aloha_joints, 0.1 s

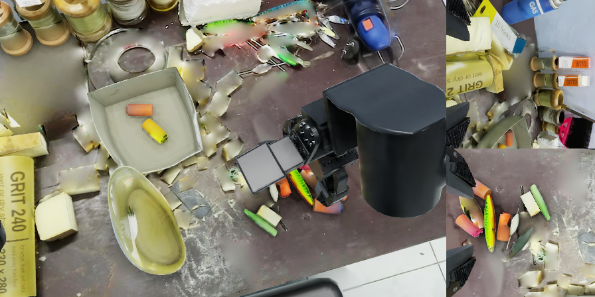R joints -87 -54 102 -143 -16 77 55, 311 -185 70, 0 0 -100, 98 20 0, 66. L joints 19 9 28 -154 -13 72 -55, 374 331 144, 79 -22 -57, -26 -96 0, 82. Camera 167 -3 767, 30 -8 -95, -26 -97 0
[0.327, 0.160, 0.495, -2.694, -0.225, 1.262, -0.962, 1.00, -1.515, -0.951, 1.780, -2.500, -0.276, 1.345, 0.966, 0.80]

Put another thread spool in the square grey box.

[0.327, 0.160, 0.495, -2.694, -0.225, 1.262, -0.962, 1.00, -1.509, -0.930, 1.766, -2.488, -0.282, 1.357, 0.964, 0.81]
